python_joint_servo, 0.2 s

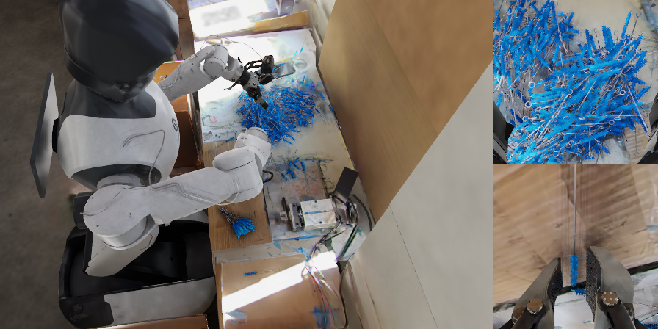R joints 10 -104 -47 -71 -52 -48 15, 353 63 12, 0 0 -100, 42 91 0, 19. L joints 88 -75 -111 -118 58 -24 -65, 455 341 186, 78 -21 -59, -27 -96 -1, 120. Camera 239 -619 1202, 7 54 -84, 99 -13 0
right.servo_j([0.173, -1.808, -0.815, -1.233, -0.904, -0.830, 0.257])
right.gripper.move(0.019)
left.servo_j([1.542, -1.309, -1.929, -2.062, 1.014, -0.427, -1.128])
left.gripper.move(0.120)

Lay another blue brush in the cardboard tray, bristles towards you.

right.servo_j([0.174, -1.810, -0.817, -1.233, -0.902, -0.830, 0.257])
right.gripper.move(0.020)
